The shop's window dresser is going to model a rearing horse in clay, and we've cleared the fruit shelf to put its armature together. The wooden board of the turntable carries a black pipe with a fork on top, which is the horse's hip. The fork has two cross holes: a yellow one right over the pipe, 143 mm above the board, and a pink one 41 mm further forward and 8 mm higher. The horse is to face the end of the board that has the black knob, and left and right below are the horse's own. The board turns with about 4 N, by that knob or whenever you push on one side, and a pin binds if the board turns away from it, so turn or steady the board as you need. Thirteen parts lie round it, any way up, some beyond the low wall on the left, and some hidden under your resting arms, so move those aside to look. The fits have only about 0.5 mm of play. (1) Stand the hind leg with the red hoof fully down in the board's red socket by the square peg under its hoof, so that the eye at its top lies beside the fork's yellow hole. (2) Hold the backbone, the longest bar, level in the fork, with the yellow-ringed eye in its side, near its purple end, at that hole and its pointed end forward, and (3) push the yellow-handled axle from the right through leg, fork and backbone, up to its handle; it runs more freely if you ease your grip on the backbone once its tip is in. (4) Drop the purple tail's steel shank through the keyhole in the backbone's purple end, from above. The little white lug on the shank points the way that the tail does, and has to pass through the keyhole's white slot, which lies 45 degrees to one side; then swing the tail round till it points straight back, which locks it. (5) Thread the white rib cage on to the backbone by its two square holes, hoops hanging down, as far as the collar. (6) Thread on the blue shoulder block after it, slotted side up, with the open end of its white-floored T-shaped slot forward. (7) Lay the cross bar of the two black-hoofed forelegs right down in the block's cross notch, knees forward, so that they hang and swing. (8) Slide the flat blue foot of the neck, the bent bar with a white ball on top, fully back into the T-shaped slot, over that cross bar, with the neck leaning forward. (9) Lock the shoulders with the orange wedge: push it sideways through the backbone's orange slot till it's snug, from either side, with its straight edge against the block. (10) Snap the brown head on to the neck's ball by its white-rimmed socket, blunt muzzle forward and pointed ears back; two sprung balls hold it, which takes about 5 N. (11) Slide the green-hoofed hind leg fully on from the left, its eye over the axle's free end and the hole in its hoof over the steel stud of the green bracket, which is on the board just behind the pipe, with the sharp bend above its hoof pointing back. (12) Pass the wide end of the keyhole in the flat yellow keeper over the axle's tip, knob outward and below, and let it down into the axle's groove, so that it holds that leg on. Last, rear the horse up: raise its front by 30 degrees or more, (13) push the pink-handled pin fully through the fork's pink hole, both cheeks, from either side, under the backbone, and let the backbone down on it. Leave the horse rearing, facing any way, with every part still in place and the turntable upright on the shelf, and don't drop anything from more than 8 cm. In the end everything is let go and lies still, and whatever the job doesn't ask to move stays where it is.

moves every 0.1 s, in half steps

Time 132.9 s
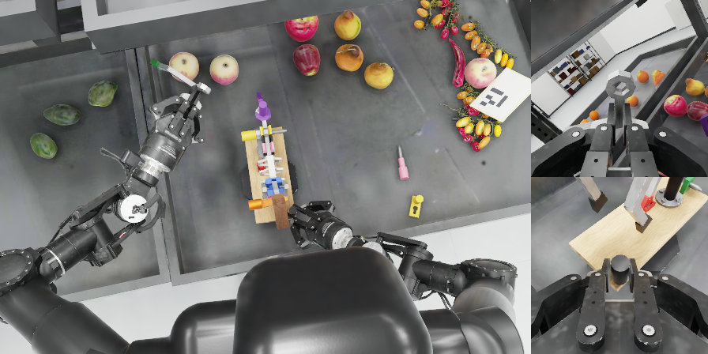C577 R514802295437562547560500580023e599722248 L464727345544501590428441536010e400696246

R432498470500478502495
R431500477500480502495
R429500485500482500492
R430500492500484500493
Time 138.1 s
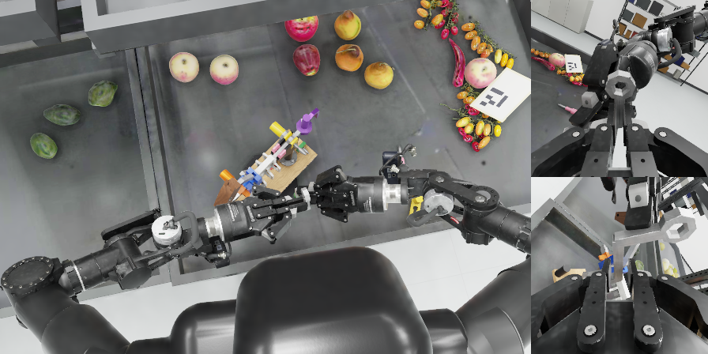C577 R516748295406533505477425562017e619692261 L519736288595514527469542585010e404706244

R500504500500500500478
R500502500500500500489
R500502500500500500491
R500502500500500500491
R500500500500500500491
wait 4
L500500500500500500514
L500500500500500500513
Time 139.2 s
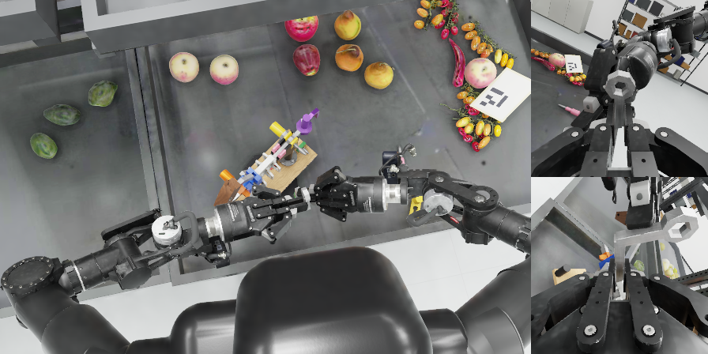C577 R516748295406533505477425561010e619692261 L519736288595514527469542585015e404706244

L500500500500500500510
L500502502
hold
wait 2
L492500499
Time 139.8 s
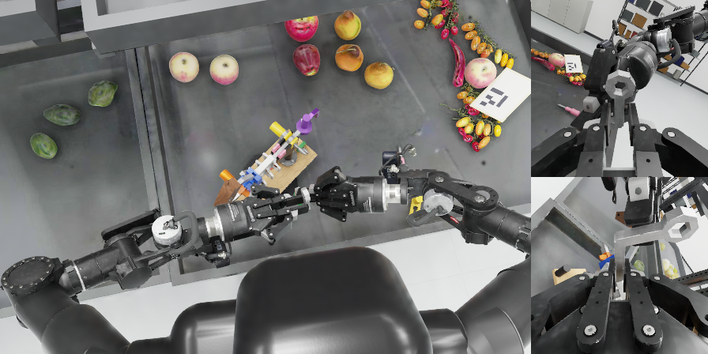C577 R516748295406533505477425561010e619692261 L519736288595514527470542585021e404705243

L484498496
L469492493
L459488492
R503512509502508500491 L455468503501496504500
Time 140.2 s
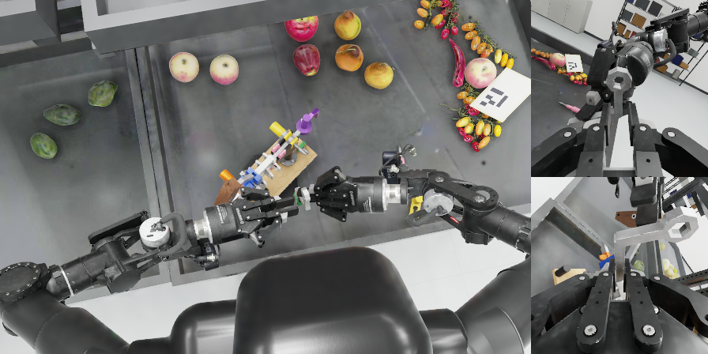C577 R517748295406533507477424561010e619693261 L513733287595514527469542585021e400701241

R508522515502516498491 L458450512501496508500
R516546527504532499491 L467440542504496515479
R520562539506546501491 L474440567507494521479
R528584545506558501491 L478466592510490528490
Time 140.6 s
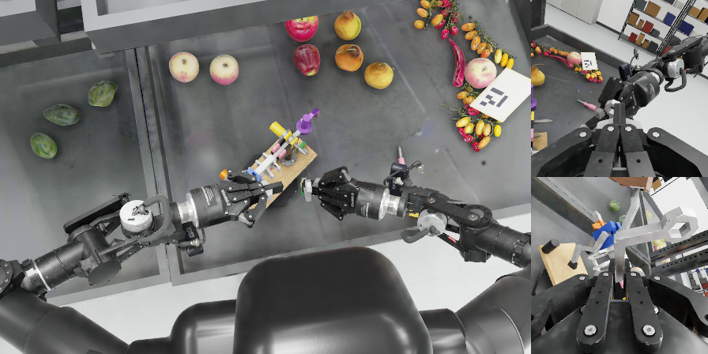C577 R521758304412533534494421561010e618699255 L506724297591526532460537584000e396692243

R532594553508566499491 L480496606511490532500
R534600554506568499491 L483528617509490534500
R533598551506568499491 L484548621509488534500e544508559
R529592551508564499491 L483566617509488534500e550516556
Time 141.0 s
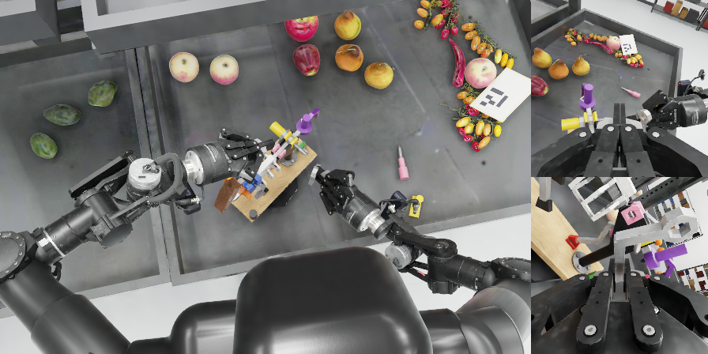C577 R529778317440530574522417551010e607717246 L502732320579545541446520582000e403690254

R523586550508560501491e386594440 L483568613509490534500
R512568542504546501491e392572451 L485582601507490531500
R507554533500536500491 L488588591506492527500
R500526524502518500491 L491606573503494523500
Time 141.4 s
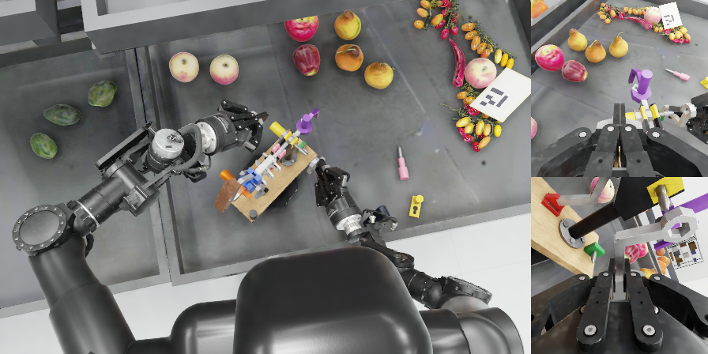C577 R531790325465527590535415540010e589729239 L498750340565559548438504579000e415694264

R490508515502506500491 L493612562503494519500
R495500509e483506489 L499606536502496512500
R495498503e488506484 L503596519501496508500e560548503
R502502498 L510570503501498506500
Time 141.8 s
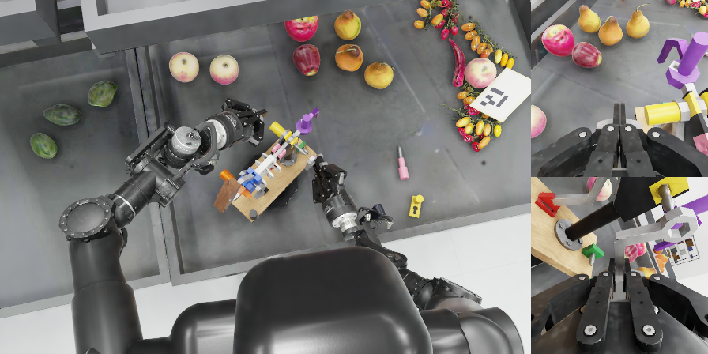C577 R530790327467527590536415538010e585731238 L498770348558563551436497577000e428701268

L518546491
L516520488
L512510486
L507502491
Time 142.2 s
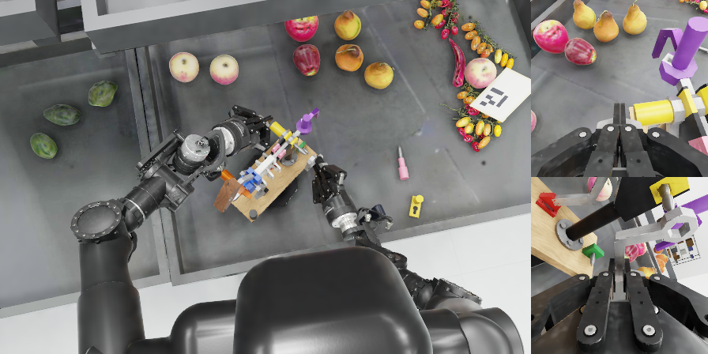C577 R530791326466526590536415538010e585731238 L502773346558563551436496577000e431704267

Re492504485 L503504494
Re492504485 L501502496
R504502499 L501502496
hold
